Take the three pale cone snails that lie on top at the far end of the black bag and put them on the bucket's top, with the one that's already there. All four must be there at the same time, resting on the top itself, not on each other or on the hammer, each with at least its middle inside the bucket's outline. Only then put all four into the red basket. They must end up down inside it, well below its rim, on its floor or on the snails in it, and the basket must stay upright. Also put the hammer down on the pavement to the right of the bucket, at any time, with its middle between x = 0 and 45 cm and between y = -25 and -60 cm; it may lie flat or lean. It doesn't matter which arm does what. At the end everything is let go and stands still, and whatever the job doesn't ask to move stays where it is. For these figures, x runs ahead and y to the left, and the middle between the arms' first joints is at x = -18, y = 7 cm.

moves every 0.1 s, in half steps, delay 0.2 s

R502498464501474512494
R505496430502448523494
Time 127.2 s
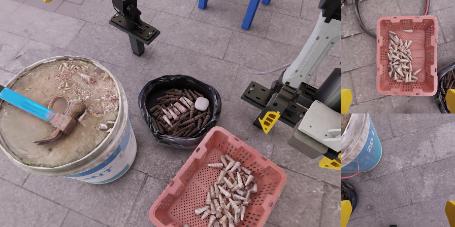C563 R414600382473588462418500558094 L556600278473587460420503560094

R512500403505428531490
R520504397508420531493
R526504398508416531489
R526498398506414533492
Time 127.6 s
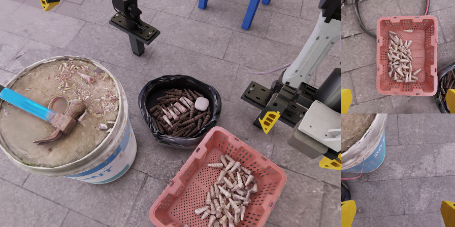C563 R416602369476587456405490531082 L556600278473587460420503560094

R526488395502412533489
R528482391499410533493
R531484392500410532490
R532488394502408530492
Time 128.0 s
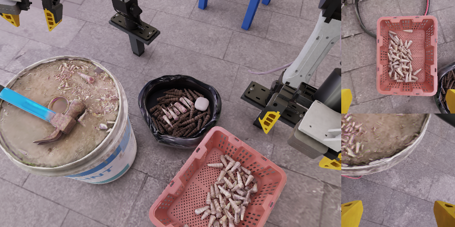C563 R420606355484587454403478493070 L556600278473587460420503560094

R537492400504408527489
R539496406505408524493
R532486394497410527490
R525478377489412530492
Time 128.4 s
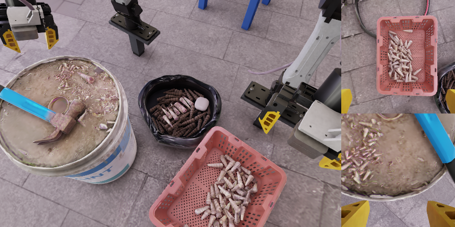C563 R425608338495590456422469446054 L556600278473587460420503560094

R520474383481424528491
R518480394475436527495
R516480437481458518500
R517478468487474509500
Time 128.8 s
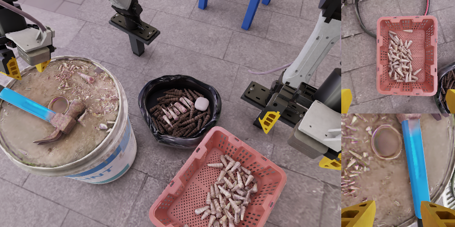C563 R426608322500588453449460424044 L556600278473587460420503560094

R517480486491484504500
R515482490493490500500
R515486490493492497500
R514486488492492499500
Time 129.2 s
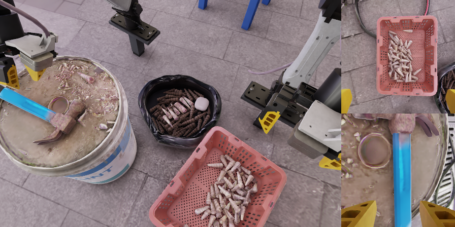C563 R426607318500587450461454420043 L556600278473587460420503560094

R513492491494494499500
R511496495
R508500501
R502498503
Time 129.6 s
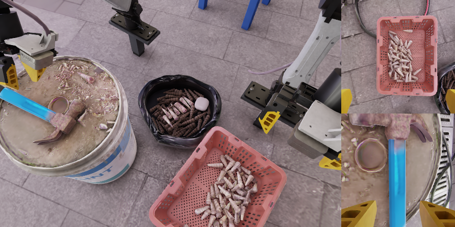C563 R428606316502585447463452420043 L556600278473587460420503560094

R501492504
R501488504
R501488504
R501488504
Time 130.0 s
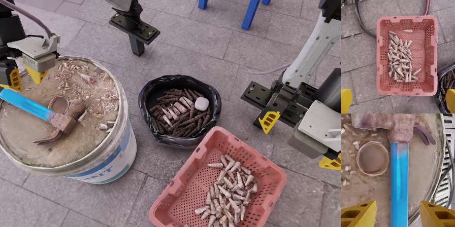C563 R428607316503586448463453420043 L556600278473587460420503560094

R501490504
R501490504
R500492503
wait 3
R499518478497496492500
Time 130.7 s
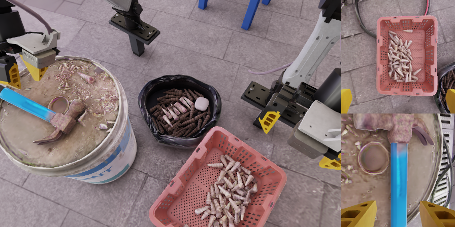C563 R428606316503585448464452420043 L556600278473587460420503560094

R500534458494492485500
R499554454497492482500
R495578455503494483500
R498586467510498486500
R502584482515498487500
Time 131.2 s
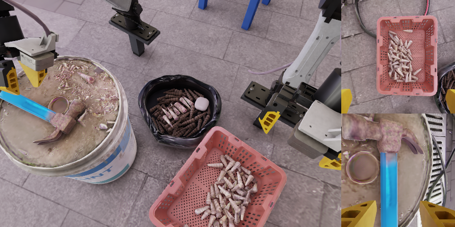C563 R429607310508581441465447423043 L556600278473587460420503560094

R502566489513500491500
R500558490511502492500
R501554494511502492500
R499542496510502493500
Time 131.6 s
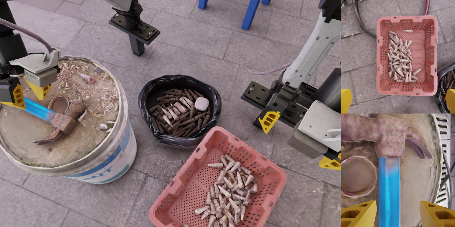C563 R429614308511582445464451420043 L556600278473587460420503560094

R500532497507502493500
R499528496505502494500
R499528496507502493500
R500526497505502494500
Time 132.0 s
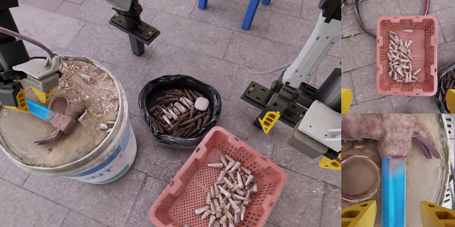C563 R429616308511583446464452420043 L556600278473587460420503560094

R499524496507502495500
R499524496507502495500
R498518497
R498504497
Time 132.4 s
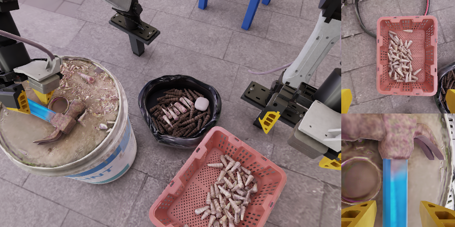C563 R429618308513584447463454419043 L556600278473587460420503560094

hold
hold
hold
hold
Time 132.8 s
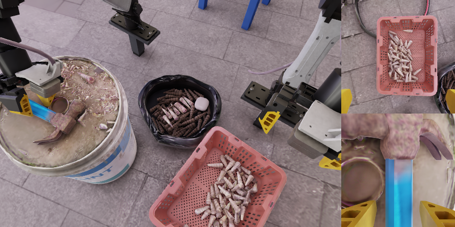C563 R429619308513584448462456419043 L556600278473587460420503560094

R499506498498500501491
R498514497498500501491
R499516498500500500495
R500512507
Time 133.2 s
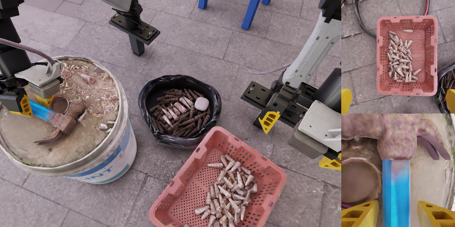C563 R429620307513584447462455419036 L556600278473587460420503560094

R500510507504500499466
R501510509504500499467
R499508506503500500475
R499506506503500500475
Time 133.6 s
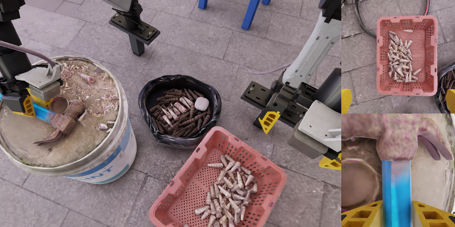C563 R429620306513584447462455419026 L556600278473587460420503560094

R499506506503500500475
R499506506
R499506506
R499506506
R499506506
R501506504
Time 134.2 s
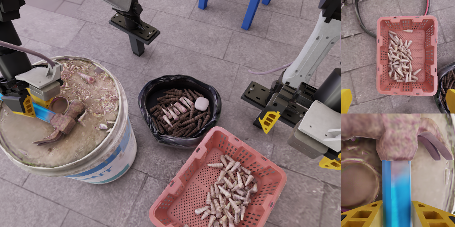C563 R429620306513583447462455420026 L556600278473587460420503560094

R501506504
R501506504
R500506503
R500504503
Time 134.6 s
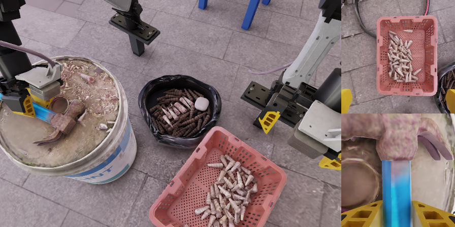C563 R429620306513583446462454420026 L556600278473587460420503560094

R500504503
R498504501
R498504501
R498504501
R498504501
R498504501
R498504501
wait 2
R507488520
R515474538506500498490
R520430545499498498490
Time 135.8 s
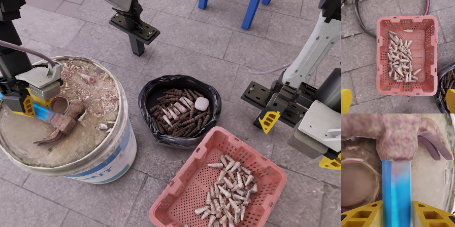C563 R429620307513583446462454420026 L556600278473587460420503560094

R518388539487498502490
R485356538471502508490
R449332529453504514490
R417360552458510510490
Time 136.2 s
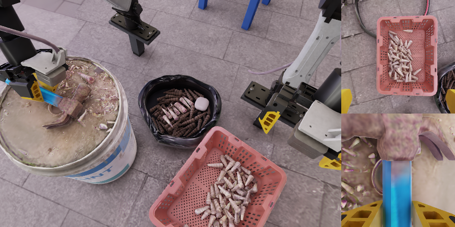C563 R432615317515589456462464415026 L556600278473587460420503560094

R400396576469514505490
R400422594477514502490
R413414601475510503490
R418400598467508509490
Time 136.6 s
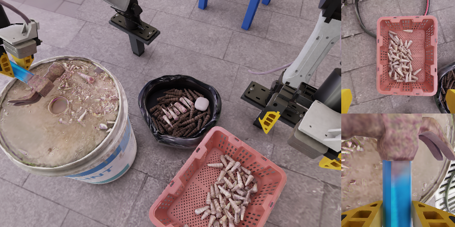C563 R416609328509588453454462420026 L556600278473587460420503560094

R417394594462508512490
R400398584459512522490
R386408574459514529490
R393440571462516529490
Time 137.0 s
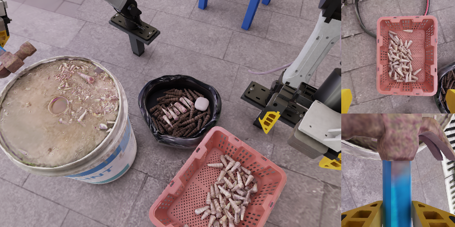C563 R393608348502588452443462427026 L556600278473587460420503560094

R408470571467518526490
R446510563474520519490
R466528546477520516490
R490544524478520513490
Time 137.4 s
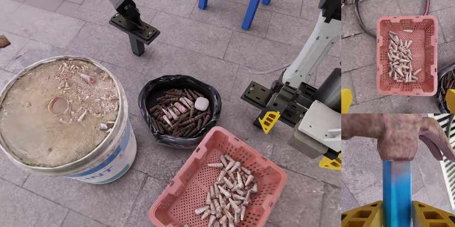C563 R372618363488585449436454439026 L556600278473587460420503560094

R501552509478520511490
R505556497478522511490
R501556492478524511490
R496554488479524512490
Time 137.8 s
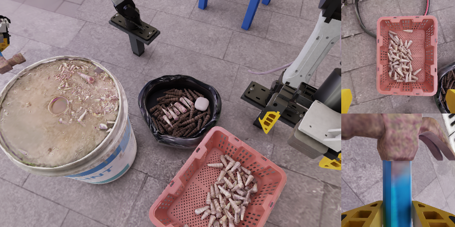C563 R372643368483585450430454445026 L556600278473587460420503560094

R491554484479524512490
R489558478479524512490
R487570472480522510490
R496596471484516502490
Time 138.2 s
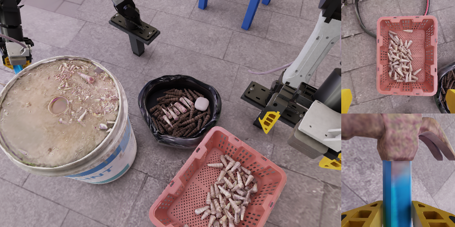C563 R373662370476584452426452453026 L556600278473587460420503560094

R501614474488512496490
R504614478489508495490
R501606477488506496490
R493578473487502499490
